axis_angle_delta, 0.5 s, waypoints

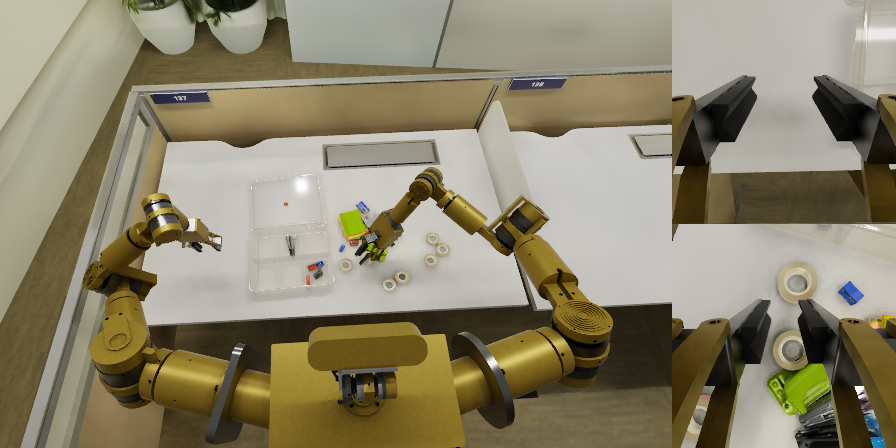R 404 -66 69, -15 41 -90, 94 34 0, 24. L 432 443 152, 13 -1 -99, -1 -100 1, 50. Camera -86 43 1266, 46 -2 -89, -5 -100 -1

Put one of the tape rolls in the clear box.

right position: -0.8 1.9 -0.9; rotation: 0.45 -0.80 0.40 0.4; gripper: 2.5
left position: 0.0 0.0 0.0; gripper: 5.2
